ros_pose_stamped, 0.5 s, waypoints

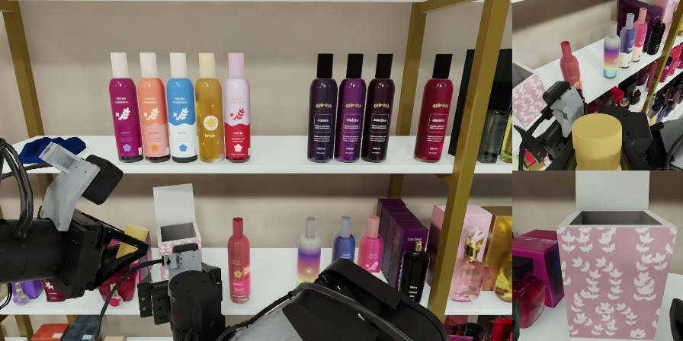R 437 139 103, 94 34 1, 34 -94 -1, 97. L 239 141 283, 72 -59 -37, -63 -77 0, 25. Camera -124 -7 498, 95 -1 -32, -1 -100 0
right_pose: {position: {x: 0.4369, y: 0.1389, z: 0.1028}, orientation: {x: -0.694, y: -0.119, z: -0.698, w: 0.128}}
right_gripper: {position: 0.0972}
left_pose: {position: {x: 0.2394, y: 0.1407, z: 0.2830}, orientation: {x: 0.781, y: -0.278, z: 0.526, w: 0.189}}
left_gripper: {position: 0.0253}

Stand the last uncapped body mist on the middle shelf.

right_pose: {position: {x: 0.4566, y: 0.1377, z: 0.0895}, orientation: {x: -0.704, y: -0.121, z: -0.691, w: 0.113}}
right_gripper: {position: 0.0982}
left_pose: {position: {x: 0.2394, y: 0.1407, z: 0.2831}, orientation: {x: 0.781, y: -0.278, z: 0.526, w: 0.189}}
left_gripper: {position: 0.0000}
